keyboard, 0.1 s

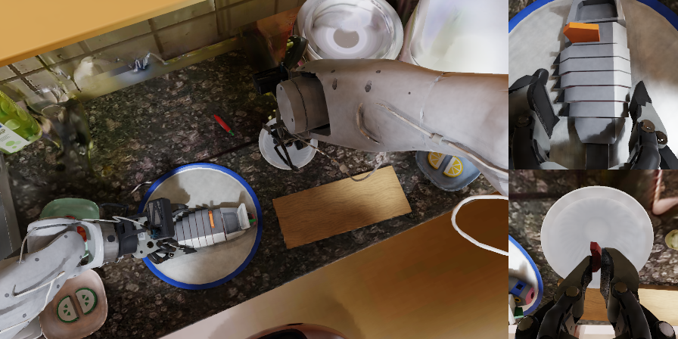R 74 727 321, -7 98 19, 94 0 35, 8. L -136 783 140, 81 53 24, 22 10 -97, 74. Camera 812, 0 94 33, 100 0 0

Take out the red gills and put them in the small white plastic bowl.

R> f1 x8 L> x41
